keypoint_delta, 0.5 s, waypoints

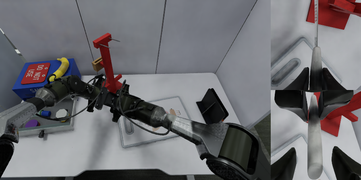R -84 523 362, -28 74 61, 32 -52 79, 44. L -143 540 397, 36 85 39, 33 -50 80, 17. Camera 699, -1 78 63, 100 2 0

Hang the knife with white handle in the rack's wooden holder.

R533457456499503495502498503 L500500500494508487505492513
